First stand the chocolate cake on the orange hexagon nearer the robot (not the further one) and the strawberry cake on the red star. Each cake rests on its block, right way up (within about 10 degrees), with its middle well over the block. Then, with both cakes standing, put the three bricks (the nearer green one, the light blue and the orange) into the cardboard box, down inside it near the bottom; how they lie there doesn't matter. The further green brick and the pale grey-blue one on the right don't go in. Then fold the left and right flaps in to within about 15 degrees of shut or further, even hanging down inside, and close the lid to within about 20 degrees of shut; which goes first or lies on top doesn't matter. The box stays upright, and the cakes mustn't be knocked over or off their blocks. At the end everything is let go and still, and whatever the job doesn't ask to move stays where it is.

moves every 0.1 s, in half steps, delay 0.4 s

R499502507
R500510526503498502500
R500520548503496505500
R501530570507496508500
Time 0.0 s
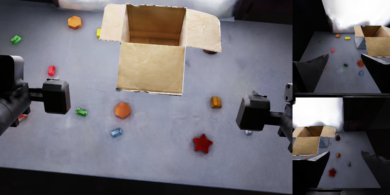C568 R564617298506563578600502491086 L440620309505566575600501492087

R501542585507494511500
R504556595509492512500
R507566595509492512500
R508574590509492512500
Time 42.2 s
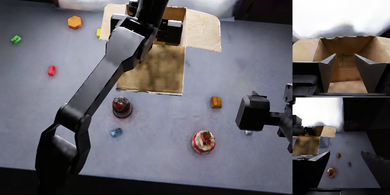C568 R563617298506563578600502491085 L500648368511564576599500485046

hold
L495498496
L488490486496502502500
L475480470493506505500
L459468455492508507500
L450466438492510507500
L441464423489512507500
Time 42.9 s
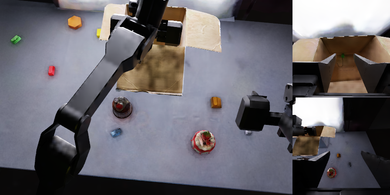C568 R563617298506563578600502491085 L500649367511565575599500485046

L434470410487514507500
L432472395487514507500
L432486385485514509500
L435490382487514507500
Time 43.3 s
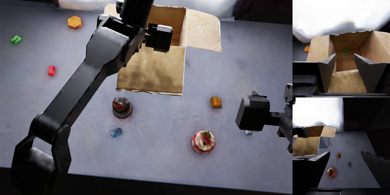C568 R563617298506563578600502491085 L492642357512570571598503479046

L438502382488514506500
L444510390489514504500
L454514400489512504500
L463516415490510503500
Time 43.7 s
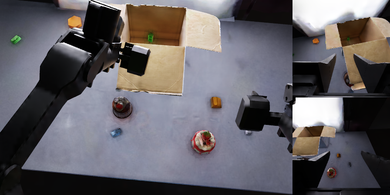C568 R563617298506563578600502491085 L478636336515577562595506470046

L472514435493506502500
L484512462
L494504485
hold
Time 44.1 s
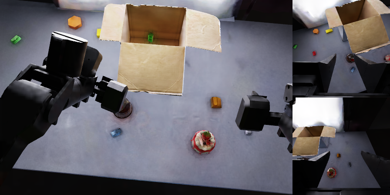C568 R563617298506563578600502491085 L468637315518582555592506461046

hold
hold
hold
hold
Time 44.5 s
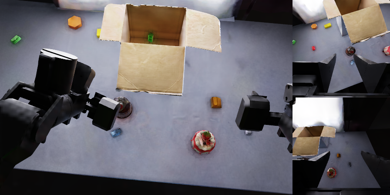C568 R563617298506563578600502491085 L465639308519583552591505459046

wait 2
L504516498499508502500
L516564490492526507500
L527618473484546510500
L533650452481560511500
L528654435481562508500
L522628433483554505500
L511582450489534501500
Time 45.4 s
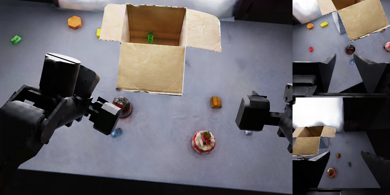C568 R563617298506563578600502491085 L467650305523586545583506445046

L505534478496514499500
L501506496
hold
hold
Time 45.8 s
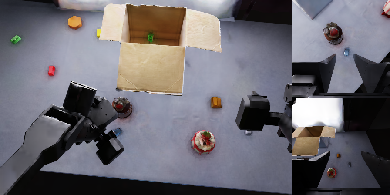C568 R563617298506563578600502491085 L472673294532591526560502420046

hold
L504510501
L508514503
L506520505
L505518504
L506516502
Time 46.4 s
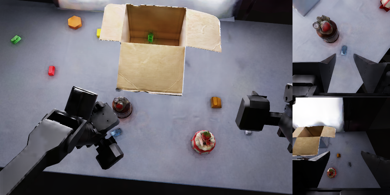C568 R563617298506563578600502491085 L472676293534591524557501418046

L505514504
L505512504
L503512502
L503512502
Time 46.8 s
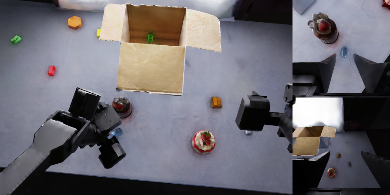C568 R563617298506563578600502491085 L473679294534591524557500418046

L503510502
L502510501
L502510501
L503512500
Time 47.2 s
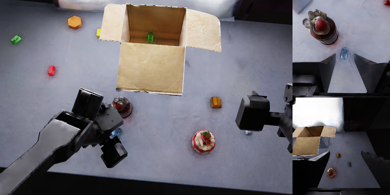C568 R563617298506563578600502491085 L474681294534591524557500418046

L504510501
L503508502
L502508504
L503510502
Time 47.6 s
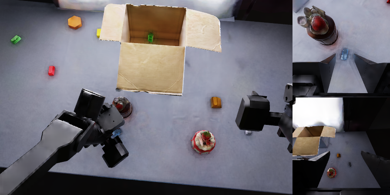C568 R563617298506563578600502491085 L475683295534591524557500418046

L503508500
L501506498
L500506500500500500460
L502506501500500500460
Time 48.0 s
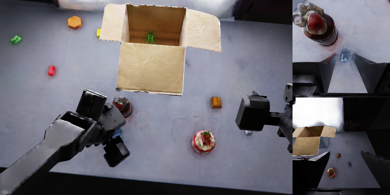C568 R563617298506563578600502491085 L476685295534591524557500418046

L500504500500500500469
L501502498499500502487
L500502500499500502487
L500500500500500500487
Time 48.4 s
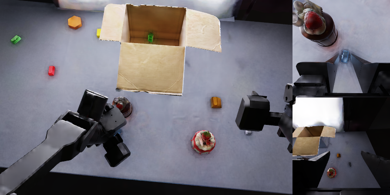C568 R563617298506563578600502491085 L476686295534591524557501418022

hold
hold
hold
hold
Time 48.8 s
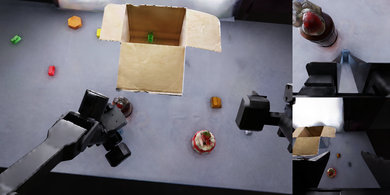C568 R563617298506563578600502491085 L476686296534591524557501418013

L503488500503500500490
L510450500507502498490
L520398498515502497490
L522352485522502495490
L517326465526502493490
L506318444527504491490
L490328429527502488490
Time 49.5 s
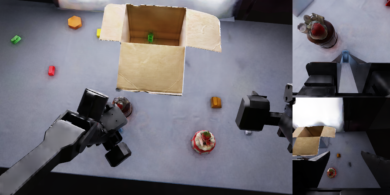C568 R563617298506563578600502491085 L477679295535590527556503417013

L478352421524502489490
L475390429517500491490
L482434452512500494490
L492476481
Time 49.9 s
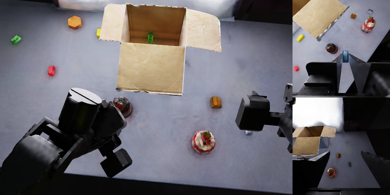C568 R563617298506563578600502491085 L480645288540582541555515418013

L497494498
hold
hold
hold
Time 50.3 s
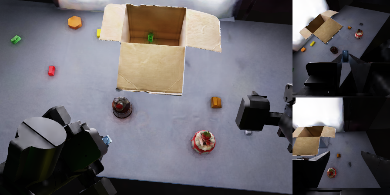C568 R563617298506563578600502491085 L476626276545574550556521420013

L503496505
L508490519500496497490
L514486537500492497490
L522480556500488497490
L530476575498484496490
L534478593499478494490
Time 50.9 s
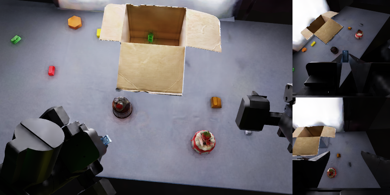C568 R563617298506563578600502491085 L477625276545574550556521420013

L538480607501476493490
L543486620500474490490
L544496629500472490490
L543508636500470490490
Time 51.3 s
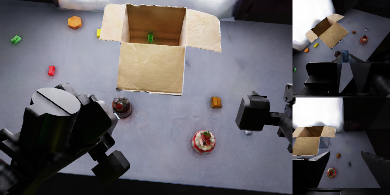C568 R563617298506563578600502491085 L482621291541573555565519427013

L542520640500470490490
L539532641500470487490
L536544635501472488490
L529554628501472488490
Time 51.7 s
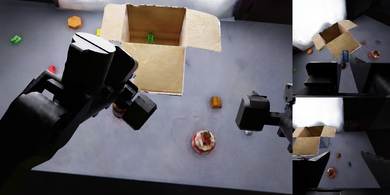C568 R563617298506563578600502491085 L490620313535571561577515438013

L525558617501474488490
L519564605500476490490
L515564591502478491490
L510558574502482491490
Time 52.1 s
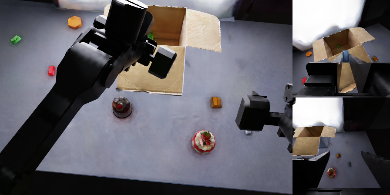C568 R563617298506563578600502491085 L498630344526568569590508458013

L504548559502484491490
L502538542502488494490
L500522526502494497490
L500510510
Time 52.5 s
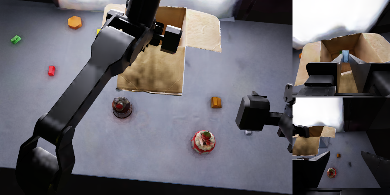C568 R563617298506563578600502491085 L501643362519566573596503472013

hold
hold
hold
hold
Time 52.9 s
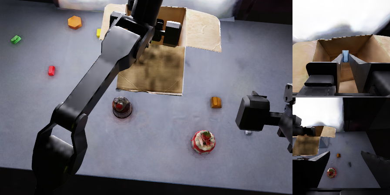C568 R563617298506563578600502491085 L501649368517565574597500478013

L498500499499500502533
L498496499500500500533
L497496500500498500530
L500502500500500500508
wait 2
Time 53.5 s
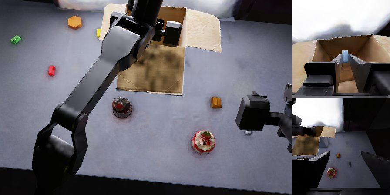C568 R563617298506563578600502491085 L501648368517565574597500478038

hold
hold
hold
hold
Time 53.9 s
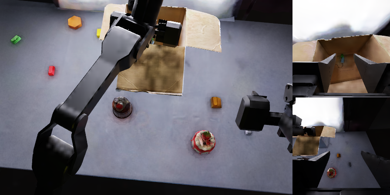C568 R563617298506563578600502491085 L501649368517565574597500478046

L494496498
L477484494499498502500
L457462484500496500500
L434448474
L419438461499496502500
L407434450499494502500
L397432434499494502500
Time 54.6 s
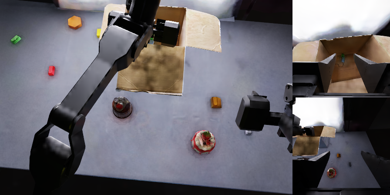C568 R563617298506562578600502491085 L498647367516565574598500478046

L391436422500494500500
L391442409500494500500
L394452398500492500500
L402466392499494502500
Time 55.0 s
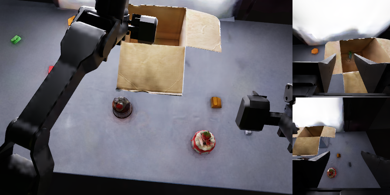C568 R563617298506563578600502491085 L479631357512565575598501483046

L412480389499494502500
L423490394499494502500
L436500401500494500500
L450506412500496500500
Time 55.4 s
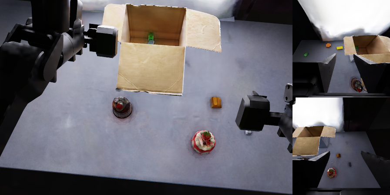C568 R563617298506563578600502491085 L459622340509565575599501487046

L461510426498496499500
L473510448
L485506470
L494504488
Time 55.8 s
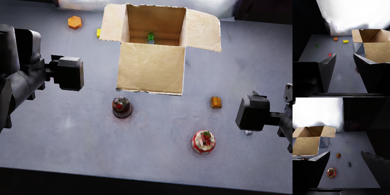C568 R563617298506563578600502491085 L445619319506566575600501491046

hold
hold
hold
hold
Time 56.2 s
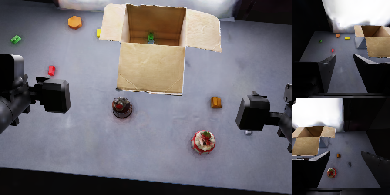C568 R563617298506563578600502491085 L440620310505566575600501492046

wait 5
R501504506497500500500
R497522520489500501500
R491546537480498502500
R487572548472498503500
R485592557465498503500
R480610561459496503500
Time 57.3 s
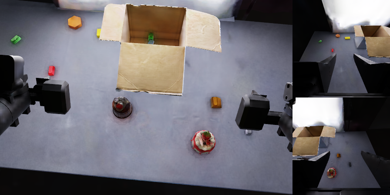C568 R563618299505564577600502491085 L440620309505566575600501492046

R478624557456498504500
R476632550456498504500
R475632539458498502500
R478624528462498500500
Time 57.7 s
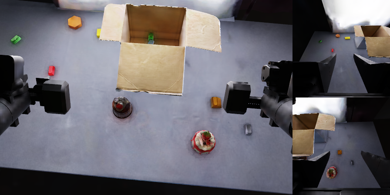C568 R561633309503578562600502492085 L440620309505566575600501492046

R482608516467500500500
R485584509476500499500
R492550504486500499500
R496520502493498499500
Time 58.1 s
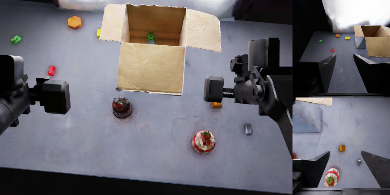C568 R556660317501593536600502493085 L440620309505566575600501492046

hold
hold
hold
hold
